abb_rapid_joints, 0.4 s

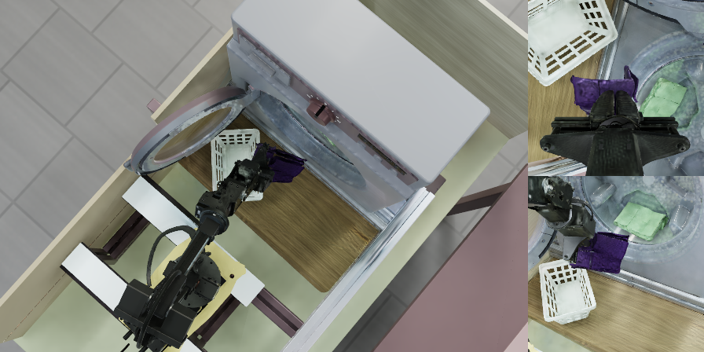R joints 16 -18 55 -8 22 93, 243 59 186, 51 7 -86, 81 31 51, 5. Camera 113 -65 1412, 9 8 -99, 69 -72 0
MoveAbsJ [15.9,-18.4,55.2,-7.8,22.4,92.8], vmax, fine, tool0;
g_MoveTo 4.6;

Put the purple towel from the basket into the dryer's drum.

MoveAbsJ [9.9,-11.8,50.8,-1.8,11.5,95.9], vmax, fine, tool0;
g_MoveTo 0.0;
